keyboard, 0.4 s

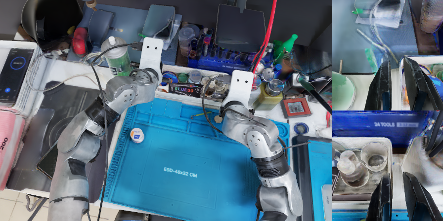R 182 558 287, 17 62 77, 98 -2 -20, 13. L -29 547 374, 14 60 79, 98 1 -18, 12. Camera 620, 0 92 38, 100 0 0

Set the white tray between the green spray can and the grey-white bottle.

R> a5 r12 s23 i3 l1 L> a3 r11 s23 i2 l1
